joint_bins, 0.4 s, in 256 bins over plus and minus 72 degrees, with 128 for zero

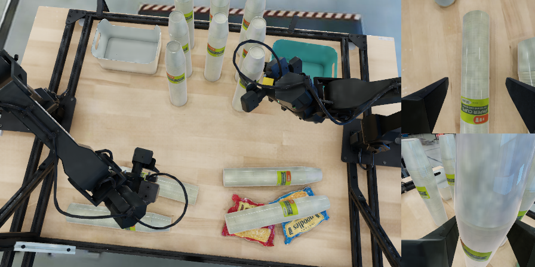R joints 3 75 46 -6 43 27, 97 -98 209, 65 64 -42, 69 -72 -1, 49. L joints -39 102 70 -42 -22 -25, -190 127 84, 13 -43 -89, -96 15 -22, 73. Camera -297 2 891, 31 1 -95, 9 -100 1

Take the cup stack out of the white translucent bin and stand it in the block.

128 128 128 128 127 127 125 128 128 127 129 129 128 233
